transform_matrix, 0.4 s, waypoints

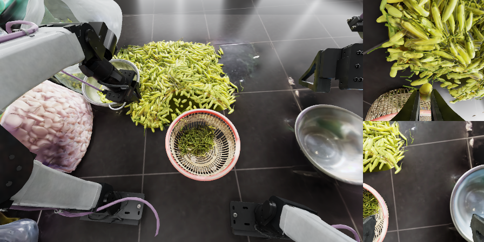R 272 -276 317, 48 1 -88, 0 -100 -1, 90. L 326 185 144, 10 -29 -95, 94 -28 18, 10. Camera 48 -2 562, 43 6 -90, 7 -100 -4
right matrix: 0.880 -0.001 0.475 0.272 -0.008 -1.000 0.012 -0.276 0.475 -0.014 -0.880 0.317; gripper: 0.090
left matrix: 0.316 0.943 0.099 0.326 0.915 -0.276 -0.294 0.185 -0.251 0.183 -0.951 0.144; gripper: 0.010

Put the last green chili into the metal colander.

right matrix: 0.880 -0.001 0.476 0.272 -0.007 -1.000 0.012 -0.276 0.476 -0.014 -0.880 0.317
left matrix: 0.520 0.854 -0.015 0.391 0.848 -0.517 -0.117 0.250 -0.108 0.049 -0.993 0.147; gripper: 0.009
